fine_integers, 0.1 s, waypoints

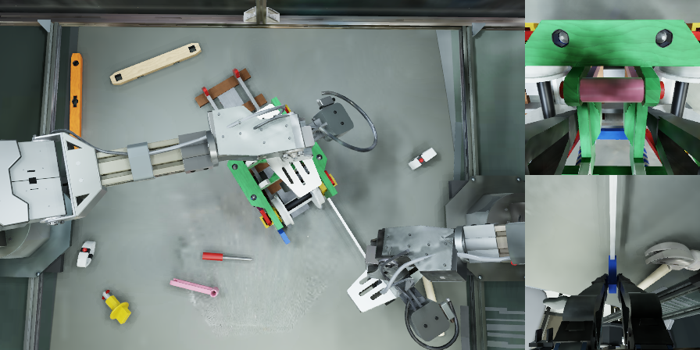R -119 -242 53, -42 -27 -87, 53 -85 0, 9. L 112 -31 102, 0 0 -100, -85 -53 0, 53. Camera -4 0 845, 13 -1 -99, 1 -100 1
-11884,-24217,5336,27901,8064,-7494,884,11182,-3145,10214,-27452,15201,-33,5301

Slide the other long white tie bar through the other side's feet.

-11446,-23929,5397,27934,7946,-7500,646,11087,-3259,10260,-27512,15146,-9,4534
